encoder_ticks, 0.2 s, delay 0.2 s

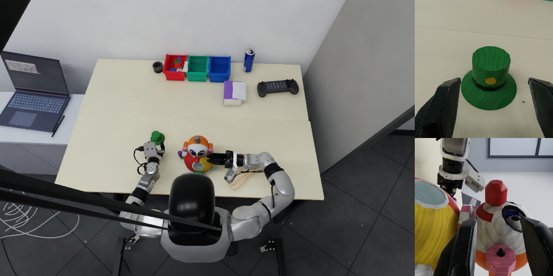R joints -54 -60 55 16 -42 -61 -31, 262 -32 176, 5 100 -1, 0 1 100, 35. L joints -19 39 -23 4 -49 5 27, 392 224 56, 96 10 -25, 11 -99 2, 55. Camera -110 -47 1058, 47 3 -88, 2 -100 -2
1432,1369,2677,2234,1572,1351,1690,35,1828,2488,1785,2096,1492,2104,2361,55

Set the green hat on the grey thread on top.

1432,1369,2677,2234,1572,1351,1690,35,1828,2463,1798,2121,1524,2102,2349,56
